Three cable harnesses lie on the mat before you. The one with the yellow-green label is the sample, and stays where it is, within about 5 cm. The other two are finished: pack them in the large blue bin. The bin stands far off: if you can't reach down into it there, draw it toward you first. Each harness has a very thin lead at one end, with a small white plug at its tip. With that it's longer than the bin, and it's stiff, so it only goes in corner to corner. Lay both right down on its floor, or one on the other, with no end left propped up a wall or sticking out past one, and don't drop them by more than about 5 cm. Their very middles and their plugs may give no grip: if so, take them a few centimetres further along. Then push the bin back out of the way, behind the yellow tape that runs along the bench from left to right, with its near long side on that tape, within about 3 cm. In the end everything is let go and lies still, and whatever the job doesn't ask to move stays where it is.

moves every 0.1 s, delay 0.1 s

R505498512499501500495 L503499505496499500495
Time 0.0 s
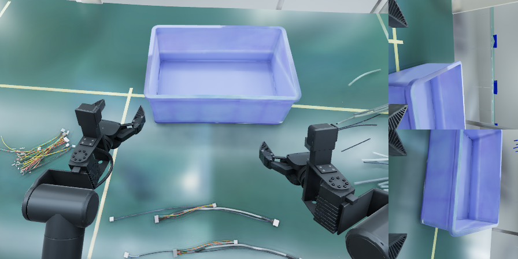C561 R558659329491559580599501511108e577649213 L449658361519528594598500480109e429654220

R510496524497502500495 L506497509492498500495
R513493532497502500486 L510490514492497500486e497495534
R514491535497502501488e510487542 L510490515492497500488e496492538
R514492536497502500492e514483540 L509493515491498501491
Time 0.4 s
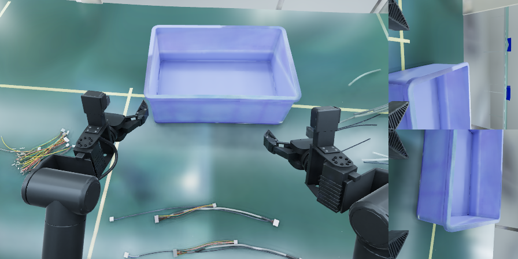C561 R562658339492563577600502509096e577647224 L451658365514541590599499485097e430652229

R512494525 L507494511494499501500
R509496524498502500490 L508495511494499500490
R512500529496502500490 L508501512491497500491e505488533
R514498535497502500492e517476531 L510496516490497500493e506484538
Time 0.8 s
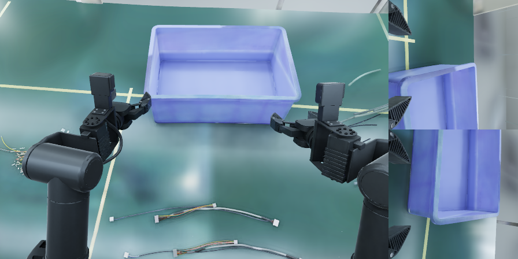C561 R568658350495567574600502505087e581642235 L454658369511551585599497489088e433649241

R509497524e520480518 L505496511494498501500
R513501522497502499490 L507496512494498500490
R512504528496502500491 L507504511490497500490
R514501533497503500493e511473527 L508498515491497500492e509479532
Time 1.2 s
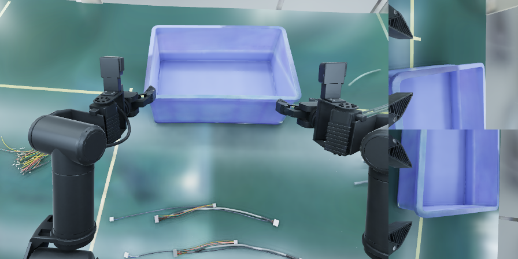C561 R572658359496569572600502503079e586635243 L456659373508560579600498492081e436644252

R510500523498502500500e513477518 L506497511494498500500e500484522
R511501518497501499489 L502499509495499501490
R508502518497501500490 L503502507495499500490
R507499518499501500492 L505501507495498500493
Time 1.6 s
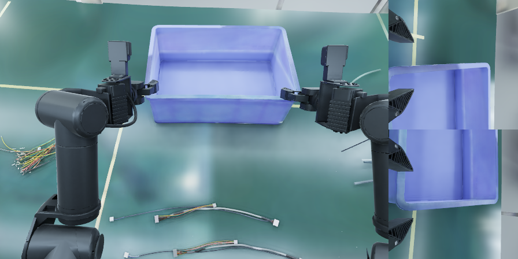C561 R577659370498572569600503500067e589626252 L459659377505568573600498495069e439637262

R506500514499501500500 L503501506496498500500
R505501510 L504500505497499500500e496490511
R504500509499501499500e506487507 L502500503497499500500e494491509
R503500508e506487506 L500500504
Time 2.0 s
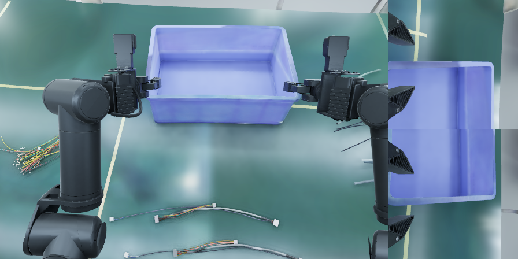C561 R578660374498573568600504499065e589622256 L461660379504572569600498497066e440633266

R506500507 L501500504498500500500
R504500507499500500500 L501501503497500500500
R504500507 L502500503
R503499505 L501500502499499500500e491495504
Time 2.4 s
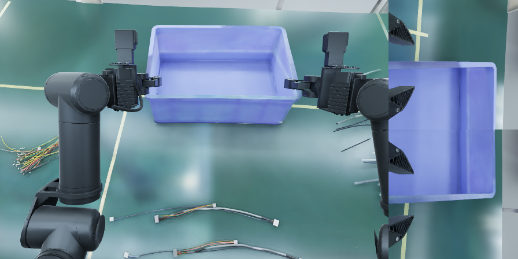C561 R580660377499574567600503499065e590619258 L461660380504574567600498497066e440631268

Le490497503
L496501501
hold
hold
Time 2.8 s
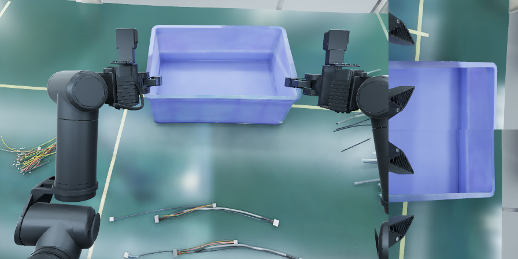C561 R580660378499574567600503499065e590618258 L461660380503575567600498498066e438630269

hold
hold
hold
hold
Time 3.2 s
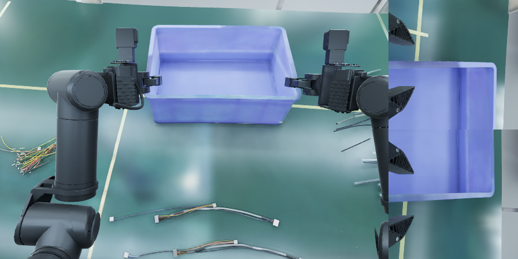C561 R580660378499574567600503499065e590618258 L461660380503575567600498498066e438630269

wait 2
R500506503500501500495 L500506503500500501495
R500512506500501500495 L500511506500500501495
R499518508499500500489 L500517507500500500489
R499519509499500500491 L499518508500500500491e484496502
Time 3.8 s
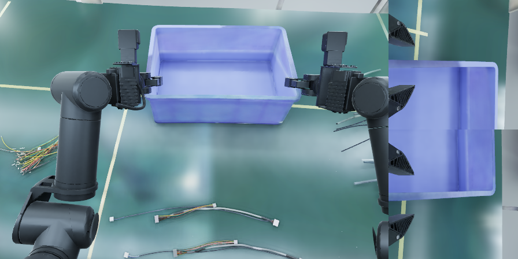C561 R581664380500574567600503498059e589618259 L462663383503574567600497498060e436629270

R499516508499500500494 L499517507499500501494e482494503
R499510504 L496511504
R499507504500500500491 L499507503500501501491
R499508505500500500491 L500508504500500500491
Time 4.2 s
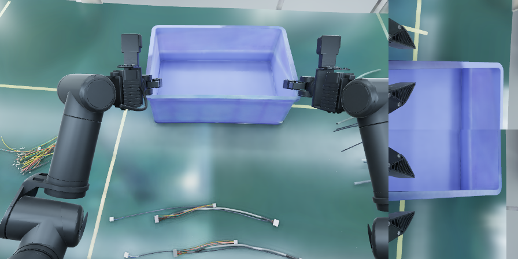C561 R581668383500574567600502498051e587617261 L462668385503574567600498498053e432628270

R498509504500500500494 L499508504500500500493
R499507503 L500507503e490495502
R499507503 L499506503e488494503
R499507503 L496507503
